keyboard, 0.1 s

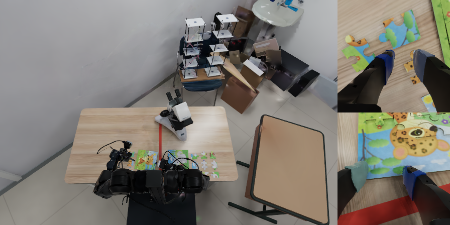R -89 1314 334, -84 49 24, 27 -1 96, 40. L -277 1281 409, 17 94 31, 89 -1 -45, 21. Camera 1329, 0 86 51, 100 -1 0

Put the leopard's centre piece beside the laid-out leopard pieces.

L> d9 f1 s3 e4 x1
